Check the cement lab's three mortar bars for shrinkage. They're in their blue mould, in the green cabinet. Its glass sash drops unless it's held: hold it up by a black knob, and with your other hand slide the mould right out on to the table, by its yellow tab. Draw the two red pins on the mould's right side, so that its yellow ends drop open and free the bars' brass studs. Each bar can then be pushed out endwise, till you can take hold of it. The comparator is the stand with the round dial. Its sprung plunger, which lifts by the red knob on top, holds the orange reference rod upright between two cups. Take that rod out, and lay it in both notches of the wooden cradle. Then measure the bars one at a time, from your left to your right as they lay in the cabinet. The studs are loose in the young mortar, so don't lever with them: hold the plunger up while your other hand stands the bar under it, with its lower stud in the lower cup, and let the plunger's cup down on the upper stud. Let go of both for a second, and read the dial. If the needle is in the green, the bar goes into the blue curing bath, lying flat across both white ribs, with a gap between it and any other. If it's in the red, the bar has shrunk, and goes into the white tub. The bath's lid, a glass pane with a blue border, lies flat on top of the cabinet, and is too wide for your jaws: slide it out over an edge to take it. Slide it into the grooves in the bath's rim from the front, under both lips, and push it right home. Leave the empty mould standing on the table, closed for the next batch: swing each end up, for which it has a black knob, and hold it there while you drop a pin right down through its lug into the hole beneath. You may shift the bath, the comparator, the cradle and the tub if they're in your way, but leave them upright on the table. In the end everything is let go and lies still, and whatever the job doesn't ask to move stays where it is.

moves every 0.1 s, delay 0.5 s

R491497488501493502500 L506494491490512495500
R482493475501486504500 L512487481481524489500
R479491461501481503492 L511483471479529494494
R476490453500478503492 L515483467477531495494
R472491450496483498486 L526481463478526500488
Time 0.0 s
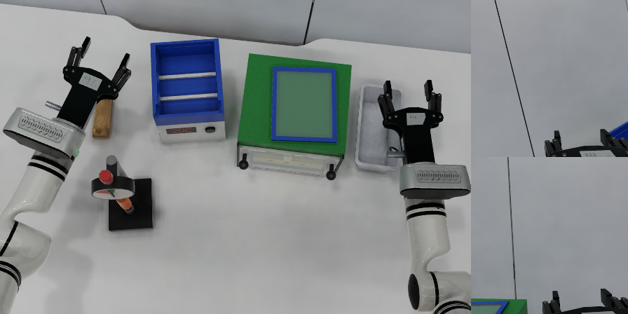C571 R571717354497503600600502503060e574671238 L448710366534503594592520467060e419671247

R472492451492490494490 L532482461479520506491e465449513
R467501450486496492485 L539492458482507510487e469452500
R466509451482501489490 L539500462487496514491
R460519456480502491489 L540509462491490513488
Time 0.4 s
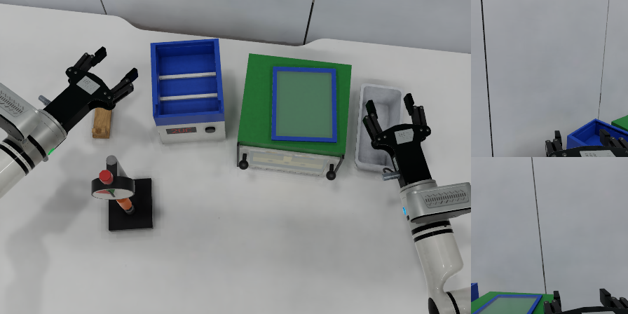C571 R558714341470501595595508530053e584670228 L456705354569523569572487432055e401659249

R474514475488502498493 L523505479498493508492
R471517479488503498500 L525506480498490508495
R466527478485501492500 L530520473496482506495
R454532475482501496500 L540526463497483504500
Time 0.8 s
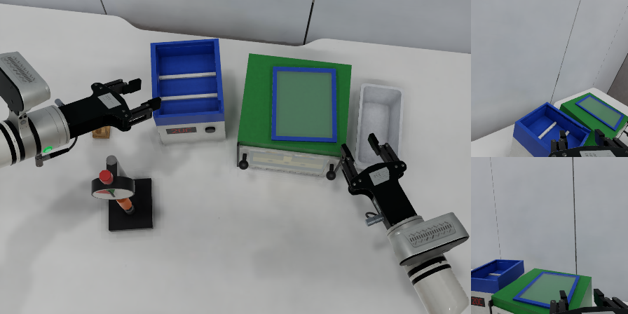C571 R544714322464522591593499537035e590668209 L471703336571549551568473432040e389639257

R465524485488499498500 L537536464498486496500
R472519489492498499500 L534541466500490490500e521587450
R487511494496498499500 L521540478501493488500e510570436
R495502498 L515535486499495486500
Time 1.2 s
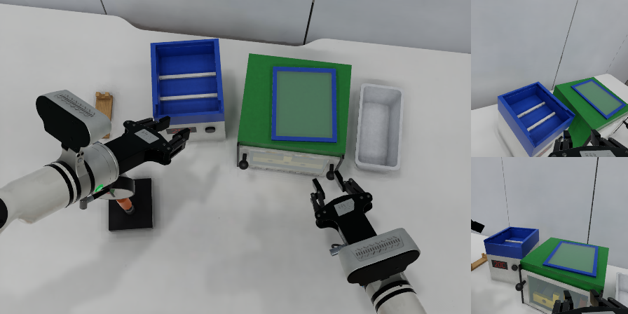C571 R530724311468545583593498537029e571674193 L481708327554559560582479447031e393634265

R501500501 L506520494500499493500
L502508496e502508486
Le500503494
hold
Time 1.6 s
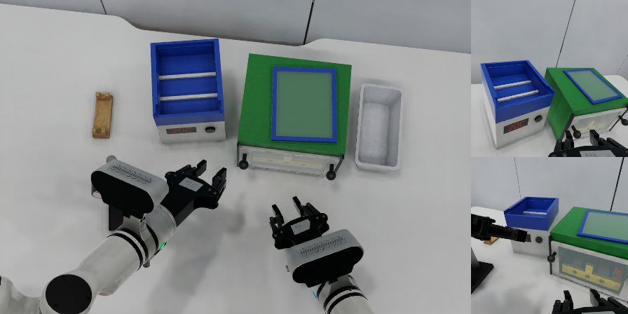C571 R519732306468556576592501539029e555676192 L494722315550553568586470460029e403654261

hold
hold
L507508510
L515516520
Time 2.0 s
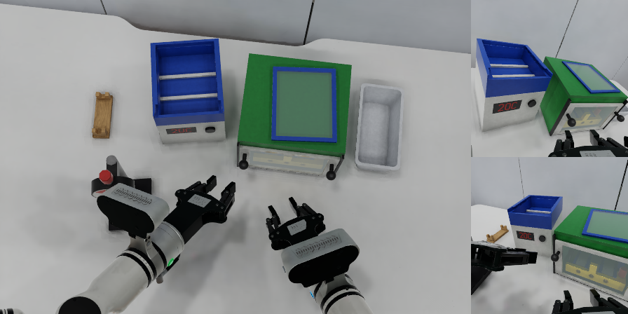C571 R519732307467556576592501539029e556676192 L495727314553550569585465460029e404663250

L519516524
L519515521
L516511518e520509503
L514509515e518508501
L508505508499500499471
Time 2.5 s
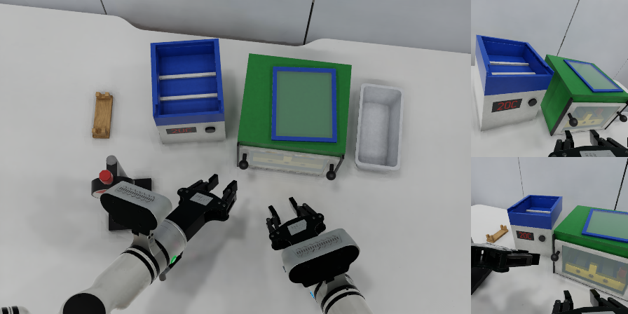C571 R519732307467556576592501539029e556676192 L497731317552550569585465461029e407665251

L503501502500500499471
L501500501500500500484
L501500501500500500484
L501499501500500500484
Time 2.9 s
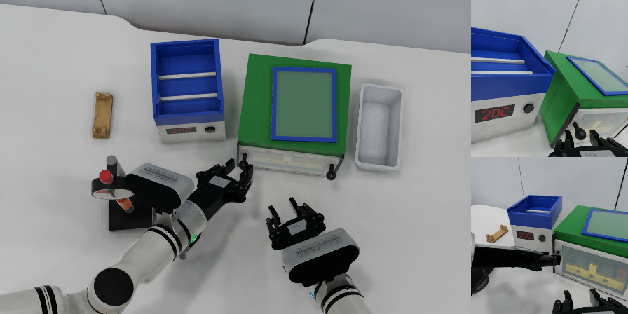C571 R519732307468556576592501539029e556676192 L503736325552550569585465461029e415668254

L501499500
L501500500
L500500501
L500499500
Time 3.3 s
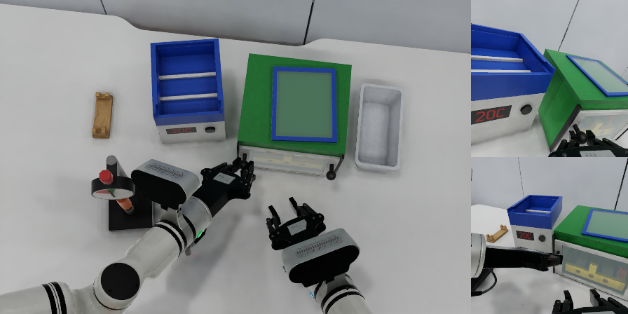C571 R519732307468556576592501539029e556676192 L504737325553550569585465461017e417669254

L501489500
L500478500
L500471501
L500470501
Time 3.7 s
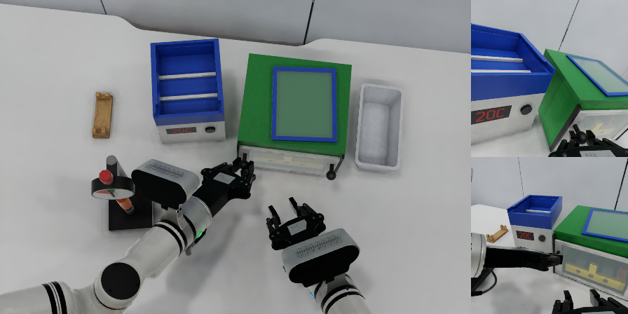C571 R519732307468556576592501539029e556676192 L504737325553550569585465461017e416668255

L500469501
L500469501
L500471501
L500474501
L500484501e496496502
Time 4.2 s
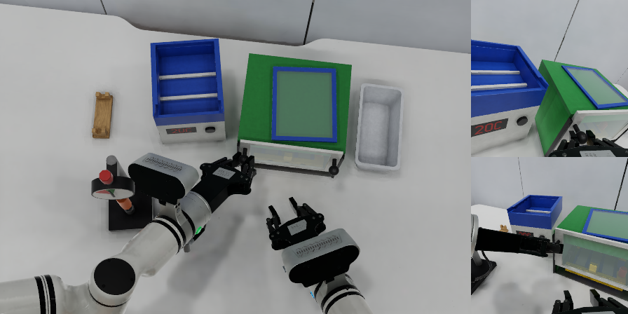C571 R519732307468556576592501539029e556676192 L504727325552550569585465461017e413664259

L500494501e498501497
hold
hold
hold
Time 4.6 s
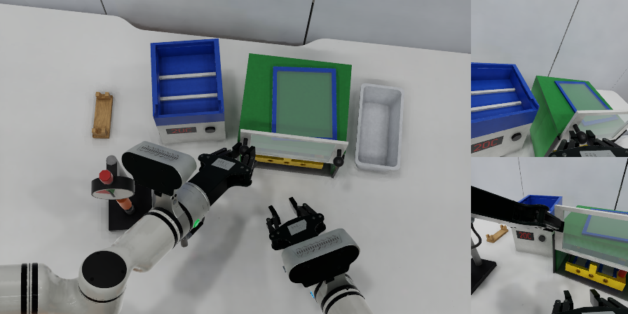C571 R519732307468556576592501539029e556676192 L504716325553550569585465461017e410659263

R502504516497512499500
R504509532494523498500
R503508550494531495500e514511594
R507505566494540494500e504497640
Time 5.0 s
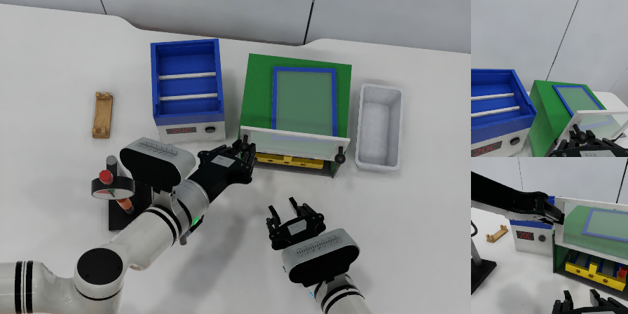C571 R519732307468556576592501539029e557677195 L504714325553550568585465461017e410658264

R512498570499536493500e496485639
R516488573505530491500e485475622
R515485566509519491500e482473587
R508492550508507494500e484478552
R500498523503499497472
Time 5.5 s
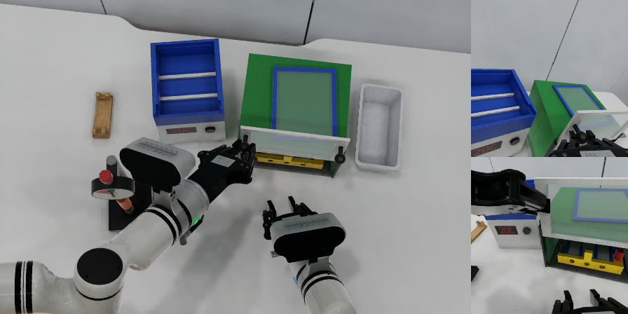C571 R518743311484570570599508514029e559677212 L504714325553550568585465461017e410658264

R500501504500499499472
R499500500500500499484
R500500500500500499488
R500500500500499500487
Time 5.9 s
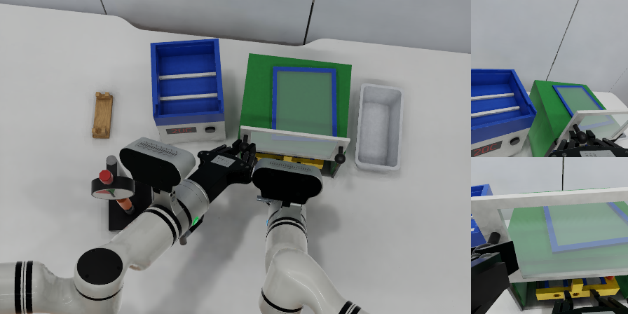C571 R523742332509567574599501487029e558673241 L504714325553550569585465461017e410658264

R500500500500499500487
hold
hold
hold
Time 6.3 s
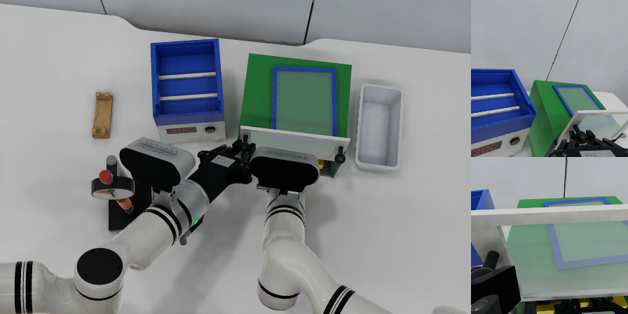C571 R524743333509567573599500487014e557671245 L504714325553550569585464461017e410658264

hold
R498500486497500500490
R497500472493500500490
R496501463490501502490
R497502462489501502490e512496505
R497504461488500502490e512493511
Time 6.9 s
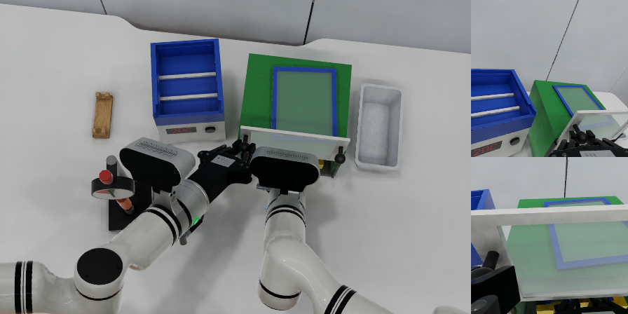C571 R524743333509567574599500488014e558671244 L504714325553550569585464461017e410658264

R498501464488499501490
R498501463487501501490
R496502461485503502490
R490502460485512503490e484495511
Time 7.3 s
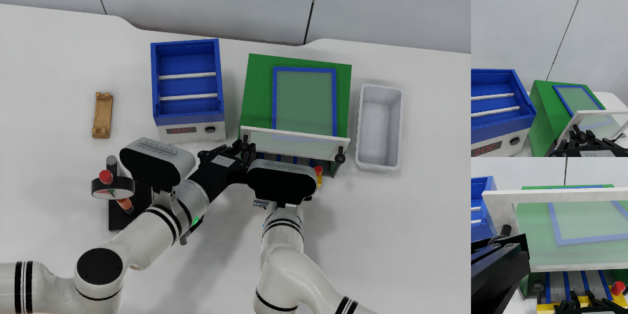C571 R521743319508576565599500487014e560672243 L504714325553550569585464461017e410658264

R484501461486521504490e470492514
R480501462485524504490
R478501461485526506490
R479500464490525505490
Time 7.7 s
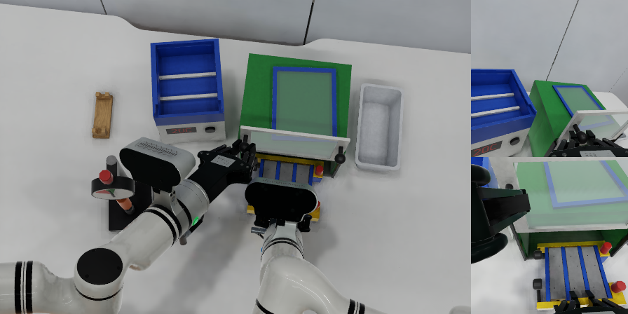C571 R520744305507587550599500486014e560670246 L504714325553550569585464461017e410658264

R480500466494524503490e478475524
R487500480497511501490e486480518 L500510500
R493500494 L500521500
R498500500499500501516 L500528500
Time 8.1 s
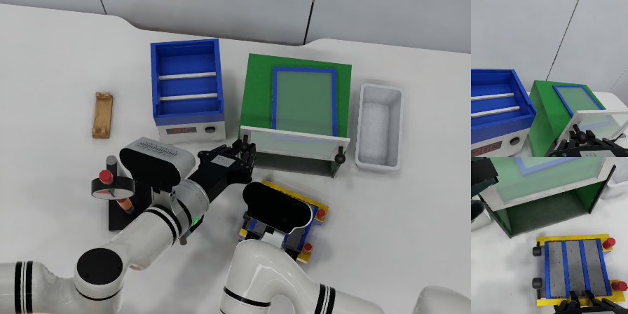C571 R515744290515595528587501451014e552666253 L504714325553550569585464461017e410658263

R498500500499500501516 L500529499
R498500500500500501513e499488510 L500530499
Re498486512 L501531499
R500498503 L501528499
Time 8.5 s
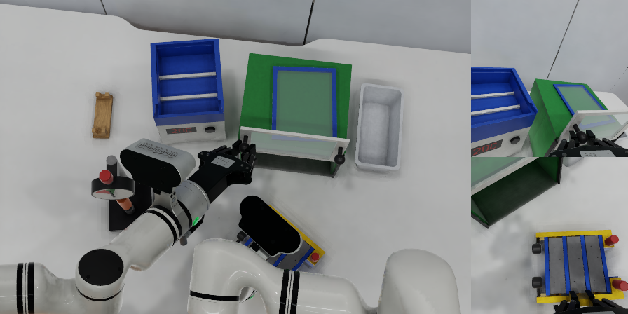C571 R510744282518596520575500434014e546659260 L504718325553550569585464461017e411660261

L501525499
R500501498 L501514499500500500514
Re498491506 L501504499500500500508
Re498492506 L501501499500501500505
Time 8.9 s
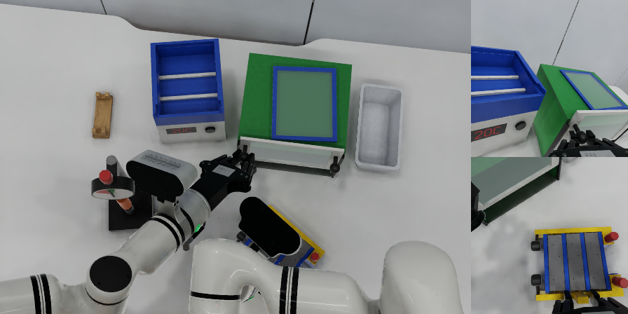C571 R509744282517597520576501434029e547657262 L504730325553550569585464461017e414666256

R501499502 L501503496
L500504496
L500504497
L500503497
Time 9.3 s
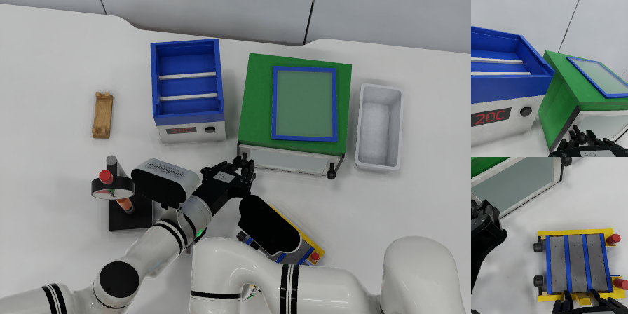C571 R509744281516597519575500434029e547655263 L504735326552549569585465461025e417669252

L500502498
hold
hold
hold
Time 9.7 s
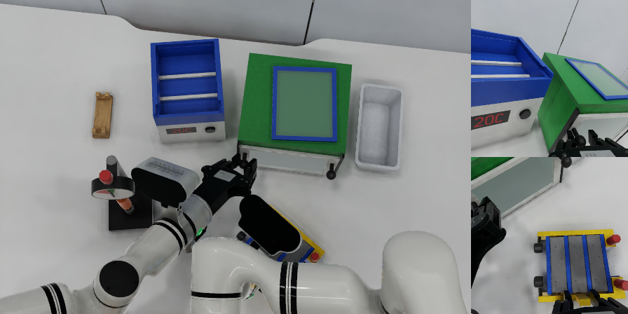C571 R509744282517597520575500434029e547654264 L504736326553549569585465460024e417669252

hold
R497486497 L494495493
R495471494 L489490486
R494458495 L486489484
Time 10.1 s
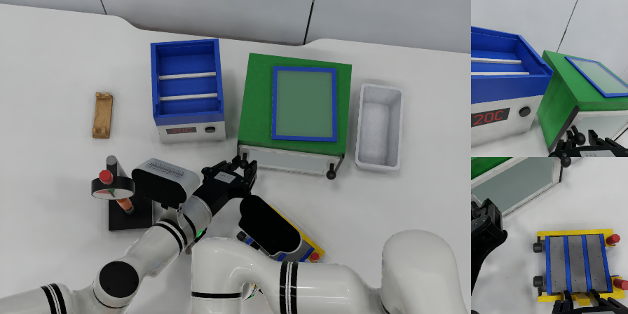C571 R509744282517597520575501434029e546653264 L504736325553550569585465460024e416669251

R495452495e493471516 L486489484
R506470502501486503500e519474518 L491494491
R517488512502473506500 L496499498
R533504513507468506500
R538511513512464506500
R539514505515464503500
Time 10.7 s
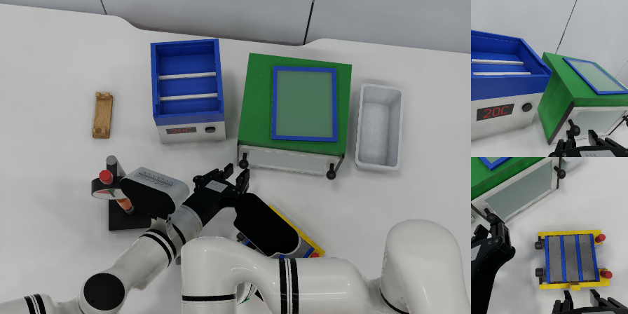C571 R507729278516597518574500433029e549649267 L500732319553550568584465460024e411668249

R539513505519466503500
R535514500521467501500e580517444
R536514499523469500500e585525410
R533518496520473500500
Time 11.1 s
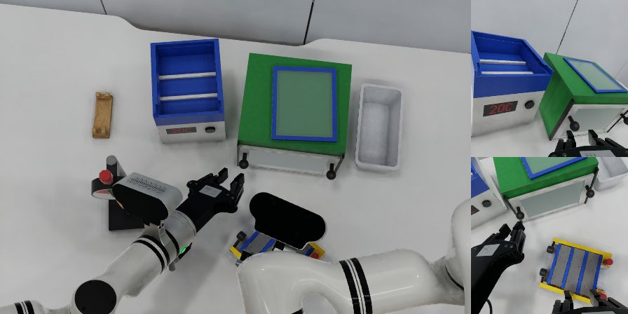C571 R516729282496595532597511478029e568643268 L499732319553550568585465460024e409667248

R533521496518475498500
R521514498511486497500e520499456
R514509495502497497500e507502479
R502501498
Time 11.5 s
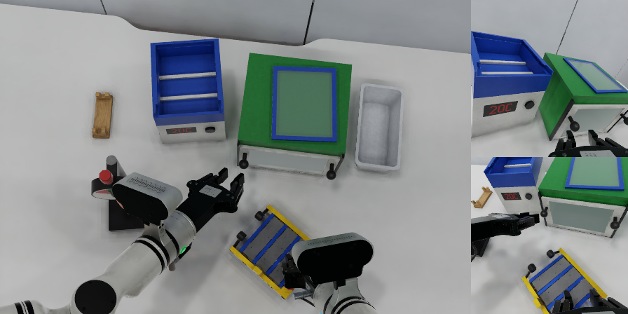C571 R527732286471579554593510535029e595645251 L499732319553550568585465460024e409667248

hold
hold
hold
R497506505
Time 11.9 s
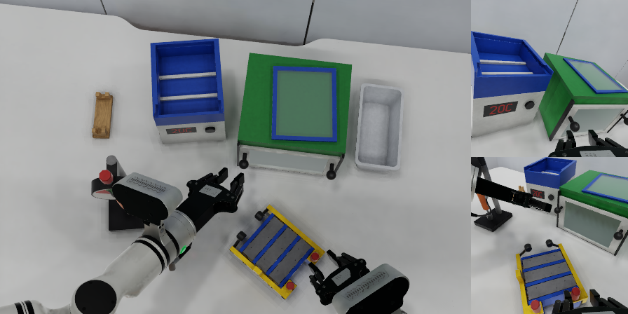C571 R535738285461571559583500556029e608647230 L499732319553550569585465460024e409667248

R494511510
R490513511
R489512511e491517493
R493507507e495512489
R497504499498502502500
R499502498499500501472
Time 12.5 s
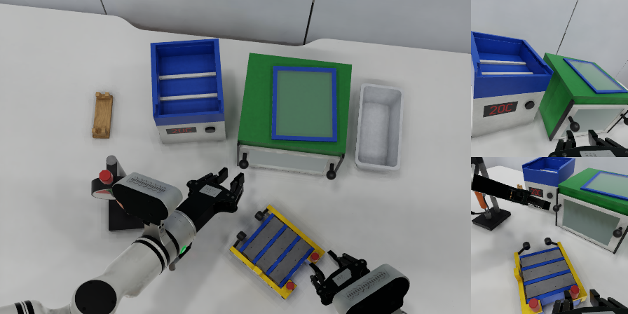C571 R535740286461571559583499555029e608649229 L499732319553550569585465460024e409667248

R499500500500500500472
R500500500500500500484
R500501500500500500488
R500501500500500500488
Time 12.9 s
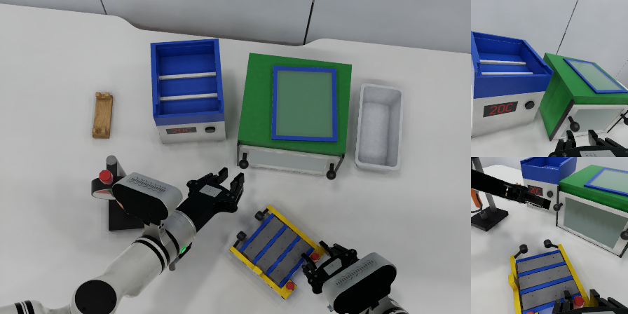C571 R533743289461571559583500555029e605653228 L499732319553550569585465460024e409667248

R500500500500500500488
hold
hold
hold
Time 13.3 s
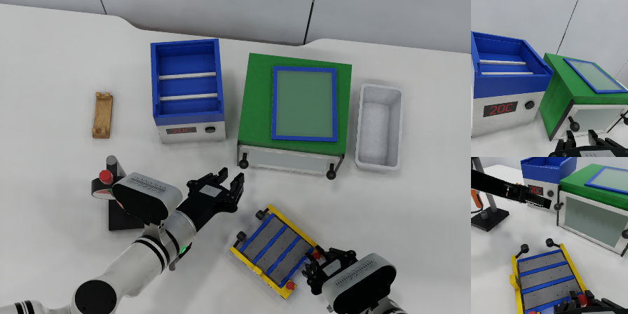C571 R532743289460571559583500556013e605653228 L499732319553550569585465460024e409667248

hold
R500495500
R500490500
R500488500
R500487500e504498491
R500485500e505498488
R500483498
R499489498
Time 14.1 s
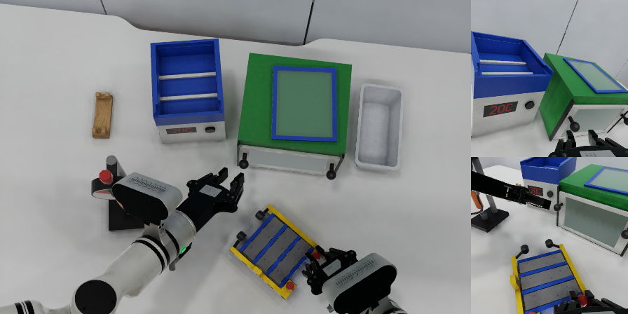C571 R533741289461571559583501555013e606652227 L499732319553550569585465460024e409667248

R500495501
hold
hold
hold
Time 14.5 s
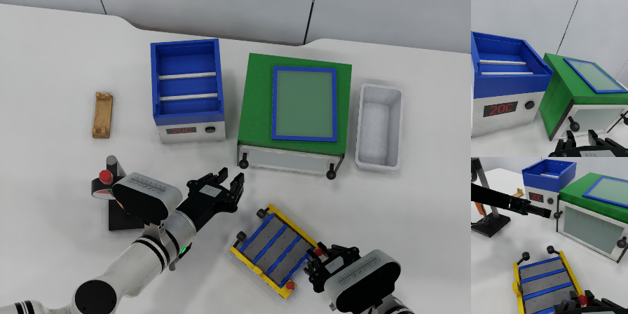C571 R532735289461571559583501555013e607650226 L499732319553550569585465460024e409667248

hold
R500501500
R500503500
R500504500
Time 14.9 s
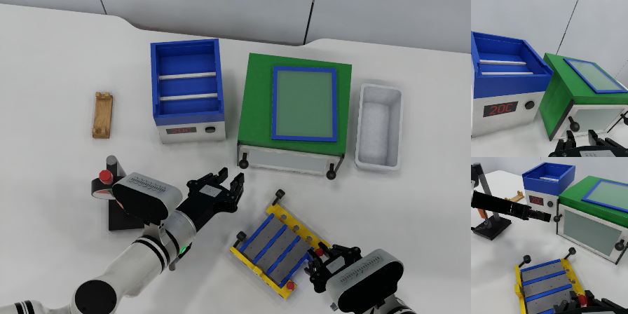C571 R533734289461571559583500555013e608649226 L499732319553550569585465460024e409667248

R499504500e498508489
R499506500e497510486
R499509498
R499509498
R499508499
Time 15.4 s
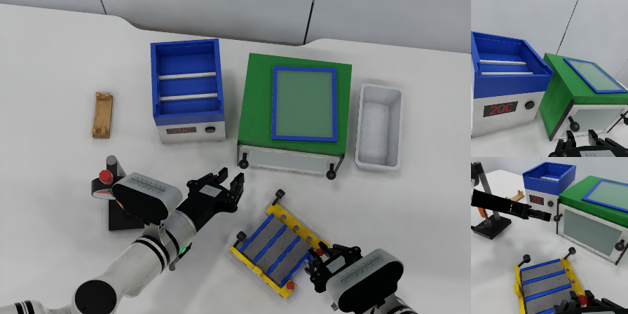C571 R533735289461571559583500556013e608650225 L499732319553550569585465460024e409667248

R499510500
R499511500
R500513500e493511488
R500514500e492512486
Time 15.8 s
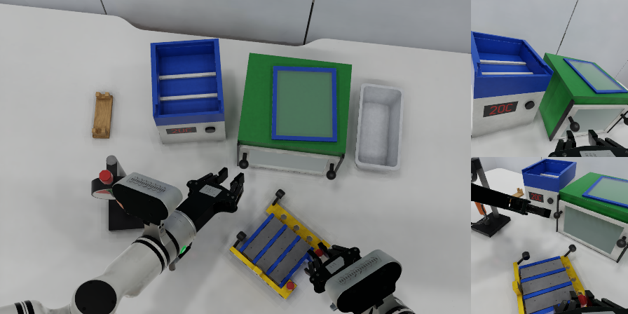C571 R533738289461571559583500556013e607653222 L499732319553550569585465460024e409667248

R500510498499502501514
R500504499499501500511
R500501499500500500508
hold
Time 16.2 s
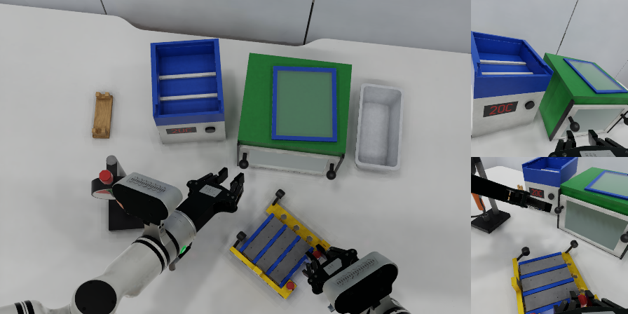C571 R532742290460570559582499557013e605655221 L499732319553550569585465460024e409667248

hold
hold
hold
hold
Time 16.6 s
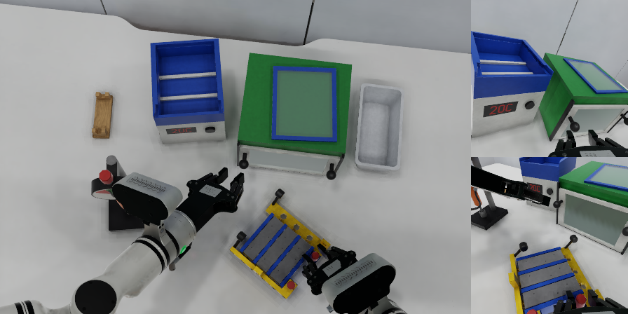C571 R533744289461571559583500556023e603657218 L499732319553550569585465460024e409667248

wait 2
R505489493
R511478485
R501481470
R487489460
R477497465
R476502477e481518470
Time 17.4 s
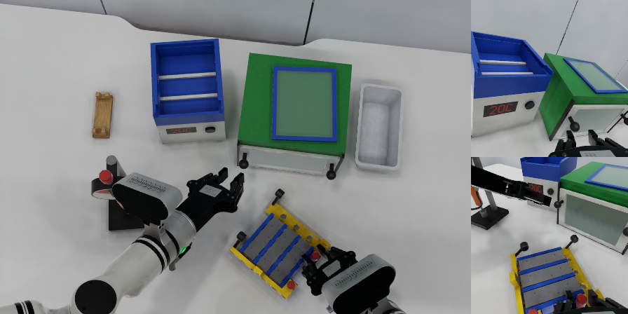C571 R533742289460570559583500556023e604657216 L499732319553550569585465460024e409667248

R486503488e486512479
R494501495498502502500
hold
hold
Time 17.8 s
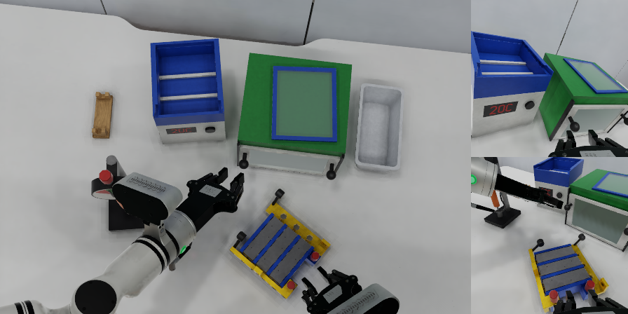C571 R529737276461571559583499556023e604656208 L499732319553550569585465460024e409667248

hold
hold
R497505504
R494510509
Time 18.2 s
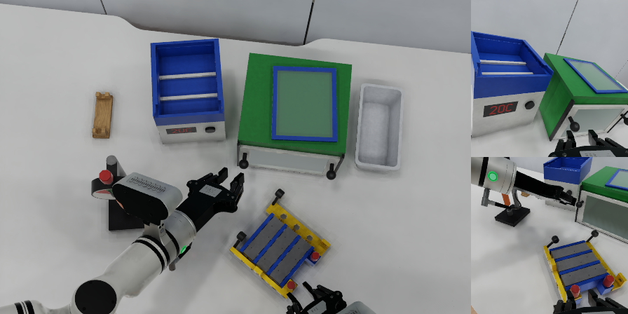C571 R525738273461571558583500556023e601659202 L499732319553550569585465460024e409667248

R492512512
R490512512501499500500
R494507507e493507501
R497502503
R499501499499500501477
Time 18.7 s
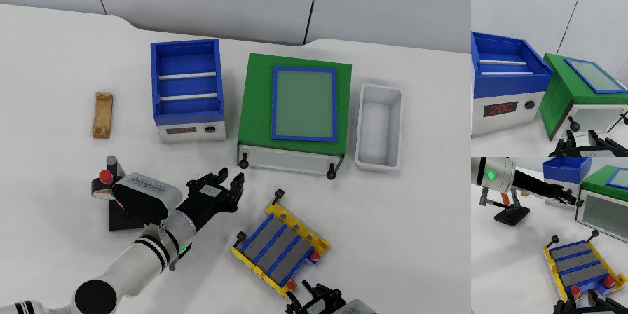C571 R525740275461571558583500556023e600660204 L499732319553550569585465460024e409667248

R500501499499500501477
R501500500500500500488
R501500500500500499488
R501500500500500500488
